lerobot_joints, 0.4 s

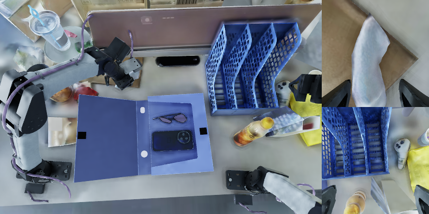R joints -13 74 91 -78 -6 -11, 277 -448 311, 48 -1 -88, -1 -100 1, 90. L joints -33 129 96 -43 5 18, 396 123 31, 16 -20 -97, -79 -62 0, 55. Camera 65 -41 778, 27 1 -96, 5 -100 1
{"right_j1.pos": -13.4, "right_j2.pos": 74.4, "right_j3.pos": 91.0, "right_j4.pos": -78.4, "right_j5.pos": -5.8, "right_j6.pos": -11.5, "right_grip.pos": 100, "left_j1.pos": -33.4, "left_j2.pos": 128.8, "left_j3.pos": 96.3, "left_j4.pos": -43.4, "left_j5.pos": 4.7, "left_j6.pos": 17.9, "left_grip.pos": 61}

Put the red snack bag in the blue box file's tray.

{"right_j1.pos": -13.4, "right_j2.pos": 74.4, "right_j3.pos": 91.0, "right_j4.pos": -78.4, "right_j5.pos": -5.8, "right_j6.pos": -11.5, "right_grip.pos": 100, "left_j1.pos": -32.5, "left_j2.pos": 117.3, "left_j3.pos": 99.6, "left_j4.pos": -60.8, "left_j5.pos": 4.6, "left_j6.pos": 27.9, "left_grip.pos": 62}
